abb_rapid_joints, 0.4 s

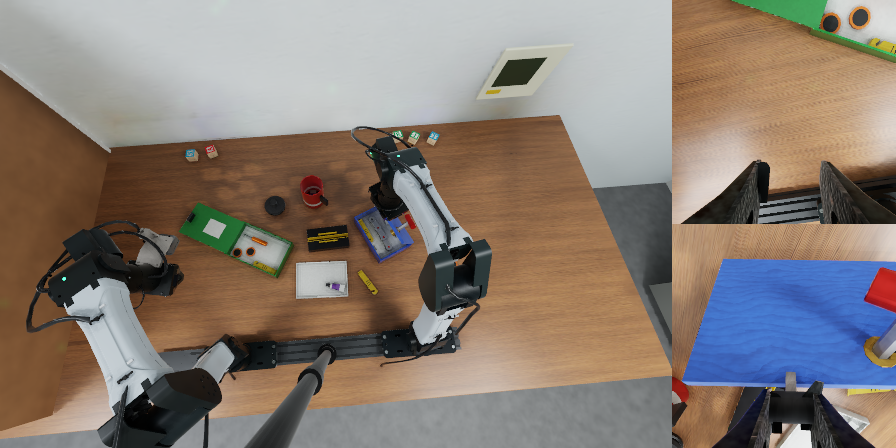R joints 11 109 95 -76 1 77, 353 -184 157, 0 -1 -100, -92 -40 1, 24. L joints 36 73 71 -79 9 47, 200 362 214, 20 -3 -98, -20 -98 -1, 35. Camera 55 -27 896, 34 -2 -94, -8 -100 -1
T_ROB_R: MoveAbsJ [10.8,108.9,95.0,-76.1,0.7,77.0], vmax, fine, tool0;
T_ROB_R: g_MoveTo 23.9;
T_ROB_L: MoveAbsJ [36.0,73.1,71.2,-79.0,8.6,47.1], vmax, fine, tool0;
T_ROB_L: g_MoveTo 35.5;

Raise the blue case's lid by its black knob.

T_ROB_R: MoveAbsJ [2.3,113.2,104.9,-81.2,0.3,67.6], vmax, fine, tool0;
T_ROB_R: g_MoveTo 19.5;
T_ROB_L: g_MoveTo 36.4;
